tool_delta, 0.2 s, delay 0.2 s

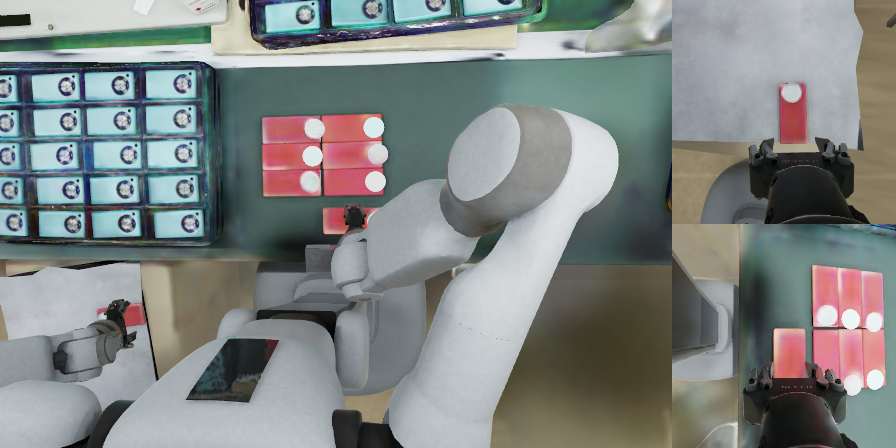R -91 1038 -80, -14 97 18, -1 -18 98, 55. L -656 1170 -336, -20 98 -3, -18 0 98, 72. Camera 1215, -12 99 -8, 99 12 0

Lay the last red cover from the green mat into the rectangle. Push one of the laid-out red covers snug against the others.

R497516512500500500462 L511501510500500500499
